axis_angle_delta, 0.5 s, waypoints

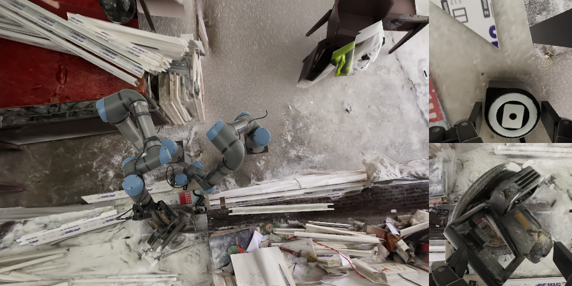R 376 -364 443, 51 1 -86, 2 -100 0, 88. L 211 -235 -63, 0 0 -100, -99 12 0, 63. Camera 262 -31 1638, -18 2 -98, 11 99 0

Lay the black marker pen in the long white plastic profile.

left position: 0.4 1.5 5.0; rotation: 0.50 0.49 0.71 0.1; gripper: 3.0
